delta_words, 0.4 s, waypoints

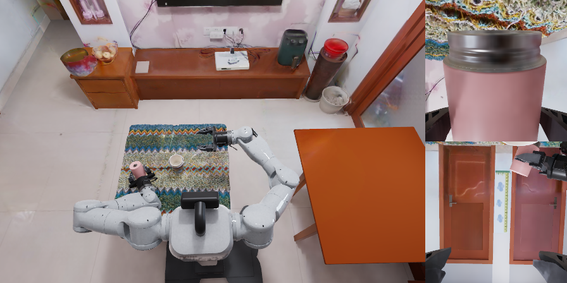R -88 1068 644, -99 12 -1, 1 0 -100, 77. L -451 1253 550, -50 28 82, -86 -1 -52, 66. Camera 1362, -1 86 51, 100 1 0

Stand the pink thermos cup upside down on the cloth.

R right 0 open 2 L down 12 near 6 tipaway 2 tipleft 1 close 3
